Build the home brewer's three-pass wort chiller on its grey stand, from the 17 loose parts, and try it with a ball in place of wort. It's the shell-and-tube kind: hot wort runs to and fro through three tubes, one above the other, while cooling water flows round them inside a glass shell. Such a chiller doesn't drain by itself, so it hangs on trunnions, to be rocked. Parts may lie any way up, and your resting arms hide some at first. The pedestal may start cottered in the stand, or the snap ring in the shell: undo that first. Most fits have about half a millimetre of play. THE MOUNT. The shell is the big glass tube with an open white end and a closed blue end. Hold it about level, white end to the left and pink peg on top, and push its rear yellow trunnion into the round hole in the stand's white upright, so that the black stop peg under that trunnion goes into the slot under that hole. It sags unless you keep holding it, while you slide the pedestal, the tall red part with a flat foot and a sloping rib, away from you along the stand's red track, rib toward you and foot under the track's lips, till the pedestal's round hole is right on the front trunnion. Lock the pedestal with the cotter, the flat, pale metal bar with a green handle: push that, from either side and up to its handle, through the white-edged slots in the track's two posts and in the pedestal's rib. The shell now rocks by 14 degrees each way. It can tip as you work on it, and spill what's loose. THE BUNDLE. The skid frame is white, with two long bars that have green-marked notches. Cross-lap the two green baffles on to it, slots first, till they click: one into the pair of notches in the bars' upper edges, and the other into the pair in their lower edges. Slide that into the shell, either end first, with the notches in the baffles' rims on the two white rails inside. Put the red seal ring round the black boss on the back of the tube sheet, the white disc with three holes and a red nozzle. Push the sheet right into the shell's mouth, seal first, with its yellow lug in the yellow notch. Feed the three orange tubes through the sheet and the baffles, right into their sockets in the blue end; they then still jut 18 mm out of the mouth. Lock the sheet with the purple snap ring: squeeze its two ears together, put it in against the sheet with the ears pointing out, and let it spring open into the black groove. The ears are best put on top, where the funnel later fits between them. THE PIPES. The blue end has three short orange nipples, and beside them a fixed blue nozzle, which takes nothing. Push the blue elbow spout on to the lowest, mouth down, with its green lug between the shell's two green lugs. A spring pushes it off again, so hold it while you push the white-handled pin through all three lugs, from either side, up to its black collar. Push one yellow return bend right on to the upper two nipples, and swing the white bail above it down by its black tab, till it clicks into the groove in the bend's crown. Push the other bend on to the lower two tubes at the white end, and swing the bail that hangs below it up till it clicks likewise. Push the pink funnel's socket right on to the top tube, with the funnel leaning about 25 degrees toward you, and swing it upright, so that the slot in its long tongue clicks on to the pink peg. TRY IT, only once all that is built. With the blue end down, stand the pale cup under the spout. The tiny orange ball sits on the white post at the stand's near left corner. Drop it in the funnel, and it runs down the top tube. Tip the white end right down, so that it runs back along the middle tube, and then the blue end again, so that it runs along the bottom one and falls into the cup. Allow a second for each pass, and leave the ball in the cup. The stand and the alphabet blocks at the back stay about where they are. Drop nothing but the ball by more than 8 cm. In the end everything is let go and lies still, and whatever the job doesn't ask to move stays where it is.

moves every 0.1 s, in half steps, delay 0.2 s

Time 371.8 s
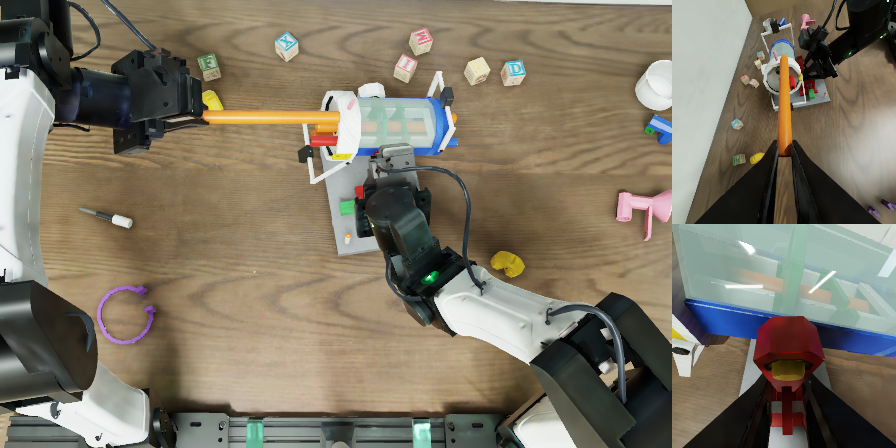C572 R520688334490550586599496514027 L464656332570568520506522403015

L478516505498498514490
L485512504498498510490
L491508500499498506490
L496504500
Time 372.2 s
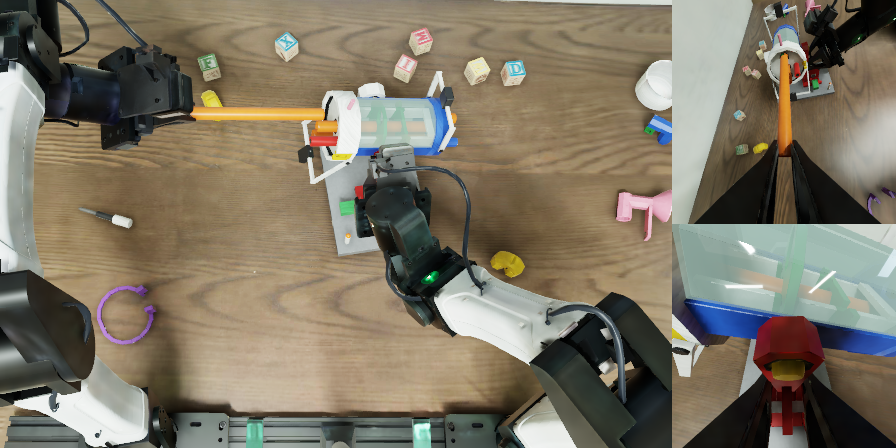C572 R520688334490550586599496514027 L460659333566572520506522403015

hold
hold
hold
hold
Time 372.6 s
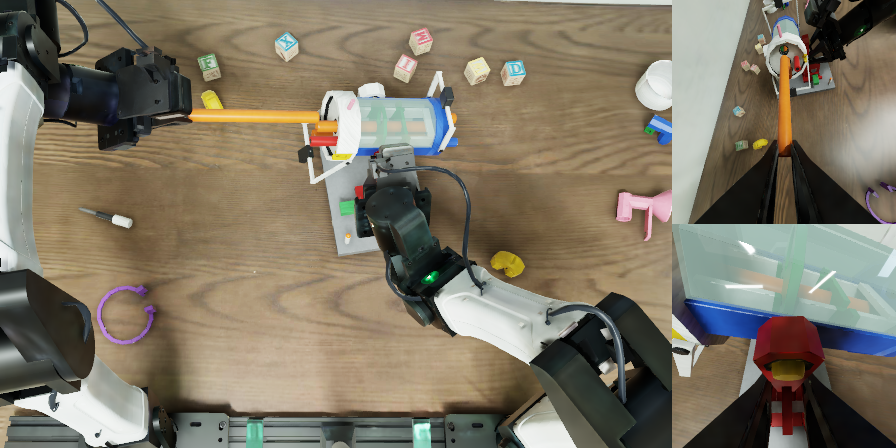C572 R520688334490550586599496514027 L459660333565574520506521402015

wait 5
L513498495
L525496494
L528498493
L529494496501498498490
L528502498499498497490
L527510499496498498490
L525502503500498500490
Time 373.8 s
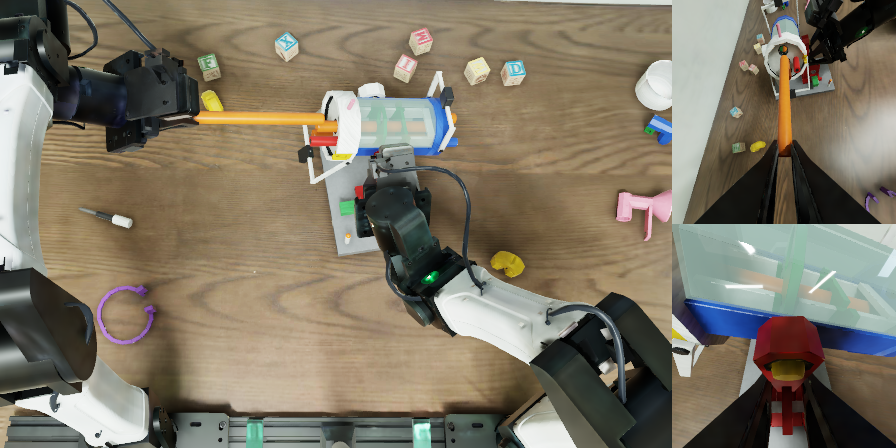C572 R520688334490550586599496514027 L462661333565574520507520402015

L523490507504500500490
L515490501
L511492496
L509492495
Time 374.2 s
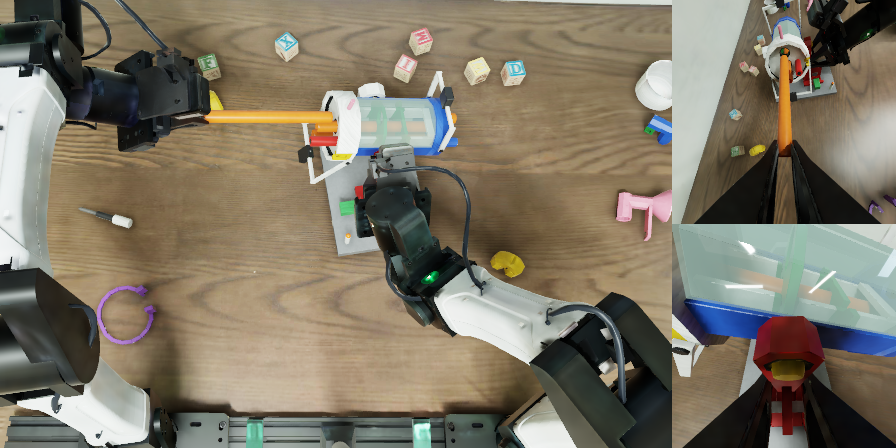C572 R520688334490550586599496514027 L464662334565573519507520402015

L509492495
L509490495
L509490495
L509490495
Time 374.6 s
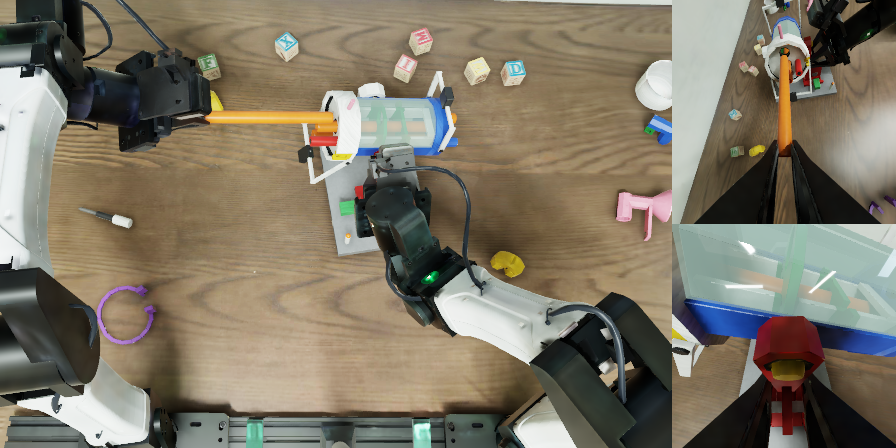C572 R520688334490550586599496514027 L464662334565573520507520402015

L505494498
hold
hold
hold
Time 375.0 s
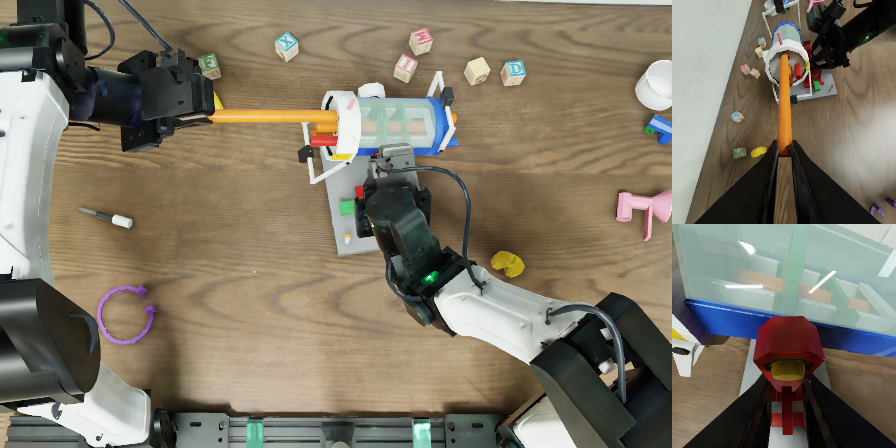C572 R520688334490550586599496514027 L465661334565573521507522403015

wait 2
L504502500
L508504502
L511502501
L511502501
L511502501
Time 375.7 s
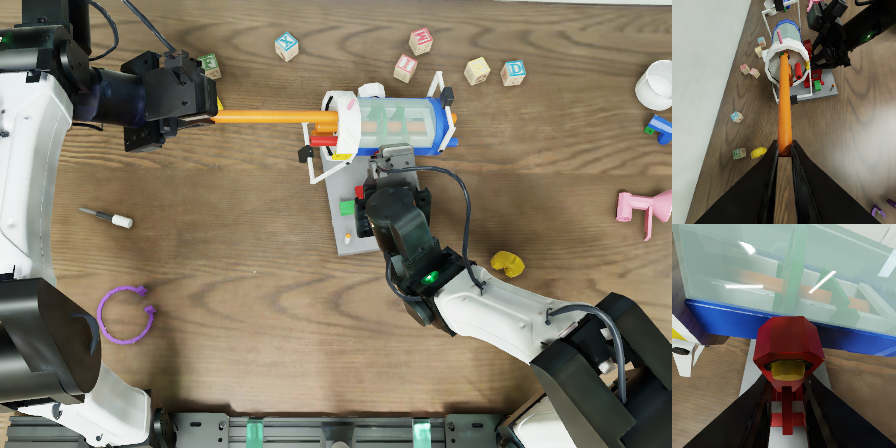C572 R520688334490550586599496514027 L466662334565573520506522403015

L512502499
L512500499
L509500500
L504500500
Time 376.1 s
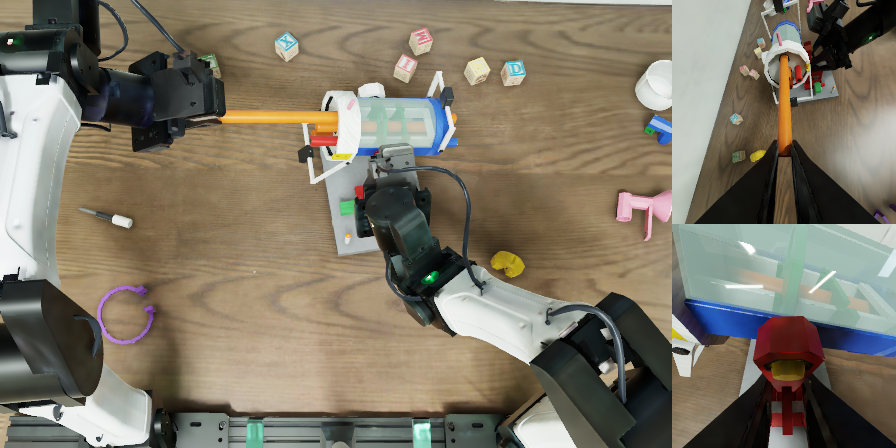C572 R520688334490550586599496514027 L468662334565573520506522403015

hold
hold
hold
L510500502
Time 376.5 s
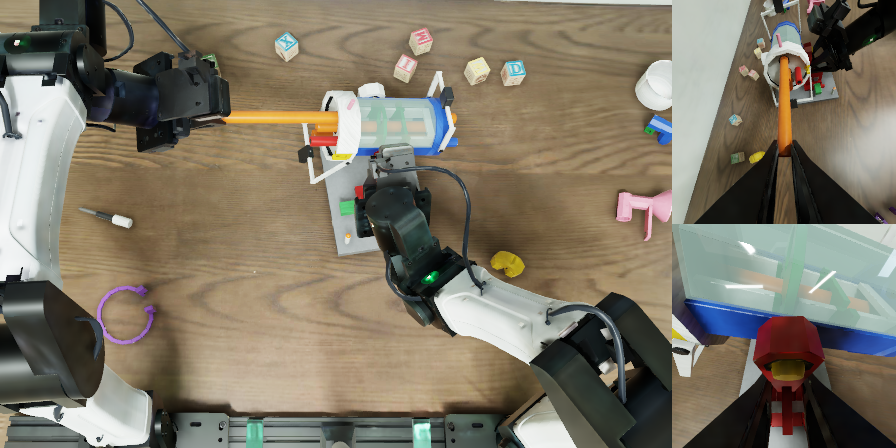C572 R520688334490550586599496514027 L469662334565573520507521402015

L521502503
L529504505
L530506503
L528506502
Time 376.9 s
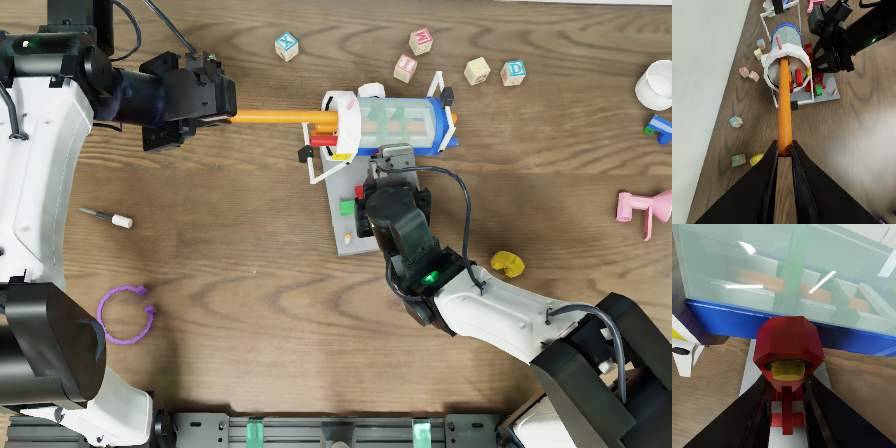C572 R520688334490550586599496514027 L472663335565573521506522403015

L528506502
L528506502
L530506503
L525506503
